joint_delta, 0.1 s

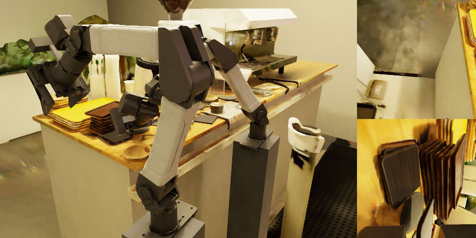R joints 55 126 92 -33 55 -27, 370 -33 78, 80 -28 -53, 50 -18 85, 7. L joints 1 72 72 -40 1 1, 341 311 233, 77 0 -64, 0 -100 0, 74. Camera -338 736 481, 53 -77 -36, -82 -57 0

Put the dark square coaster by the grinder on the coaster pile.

R506576642431469480493
